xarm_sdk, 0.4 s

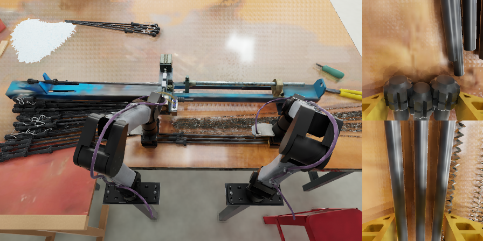R 219 -328 13, 0 8 -100, 100 1 0, 38. L 225 173 17, 6 6 -100, 100 1 6, 56. Camera -173 40 854, 50 1 -87, 1 -100 0
right.set_servo_cartesian([219.2, -327.5, 12.5, 180.0, -4.6, 90.6])
right.set_gripper_position(347)
left.set_servo_cartesian([225.1, 173.1, 16.8, 176.4, -3.6, 90.7])
left.set_gripper_position(516)

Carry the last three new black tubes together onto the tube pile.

right.set_servo_cartesian([217.4, -330.3, 6.3, 180.5, -4.0, 90.0])
right.set_gripper_position(279)
left.set_servo_cartesian([217.4, 174.3, 6.6, 178.8, -3.6, 90.5])
left.set_gripper_position(473)
